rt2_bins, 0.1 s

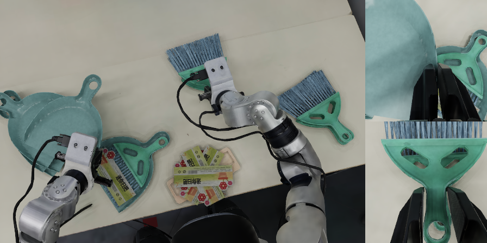R 393 -109 62, 63 8 -78, 12 -99 -1, 25. L 287 177 121, 60 -38 -71, -51 -86 2, 3. Camera 88 38 937, 26 -6 -96, -23 -97 0

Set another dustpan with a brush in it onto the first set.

0 126 132 128 128 129 141 232 119 122 124 126 129 115 255
